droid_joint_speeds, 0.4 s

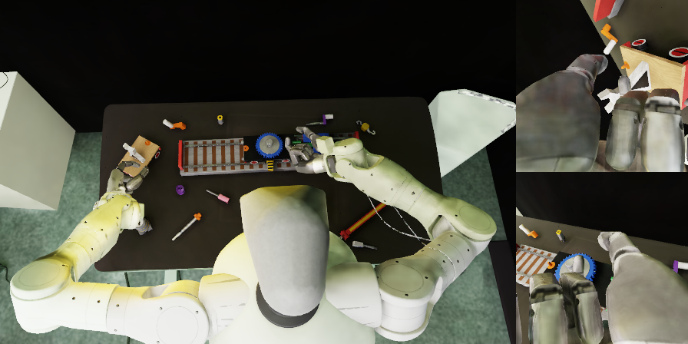R joints 55 -51 22 105 96 -38 3, 490 -73 196, 88 46 -11, 44 -70 57, 33, tips -33 -75 200, -29 -113 200, -15 -76 99, 4 -80 92, 22 -87 79. L joints 120 -81 -66 101 -18 -32 -2, 447 413 115, 59 -59 -55, 43 81 -40, 27, tips -34 86 194, -32 120 193, -12 79 97, 5 80 91, 24 86 80. Camera 3 52 1301, 32 -1 -95, -7 -100 -1

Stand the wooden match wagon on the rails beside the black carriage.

[0.00, 0.00, 0.00, 0.00, 0.00, 0.00, 0.00, 0.64, 0.000, 0.000, 0.000, 0.000, 0.000, 0.000, 0.000, 0.000, 0.000, 0.000, 0.000, 0.000, 0.000, 0.000, 0.000, -0.06, 0.07, -0.01, -0.17, -0.07, -0.03, 0.13, 0.64, -0.004, -0.007, 0.003, -0.003, 0.010, 0.003, 0.000, 0.000, 0.000, 0.000, 0.000, 0.000, 0.000, 0.000, 0.000]
